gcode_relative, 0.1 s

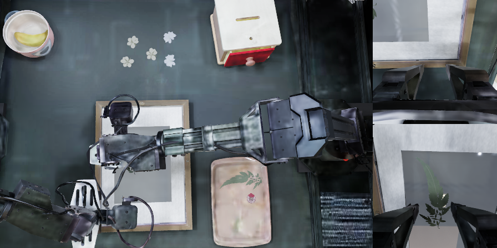R -48 52 34, 0 -3 -100, 5 -100 3, 47. L -176 137 39, -1 -1 -100, -100 -1 1, 37. Camera -79 -55 810, 14 -4 -99, -1 -100 4

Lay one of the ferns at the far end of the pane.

T1 G91 G1 X0.2 Y-0.1 Z-0.3 A0.0 B0.0 C0.1 S43.5
T2 G91 G1 X0.4 Y-0.4 Z0.0 A0.0 B0.0 C0.0 S36.5
